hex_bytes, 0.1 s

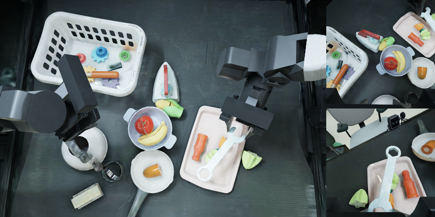R 186 628 77, -22 63 -74, -87 21 44, 41. L -169 532 100, 55 80 23, 42 -3 -91, 46. Camera 718, -1 98 21, 100 1 0

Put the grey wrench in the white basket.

8AB92A7667527FF869D237C38A57A67B07F9876630
